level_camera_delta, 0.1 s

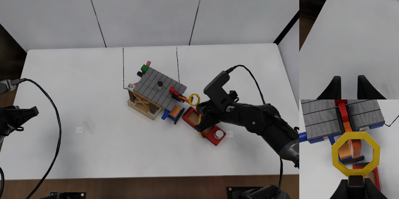R 151 653 275, -41 80 44, 73 -1 68, 14. L -381 548 226, -22 72 65, 95 0 32, 15. Camera 861, -2 90 43, 100 2 0

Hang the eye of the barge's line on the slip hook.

R493499509499498501487 L500500500500500500500
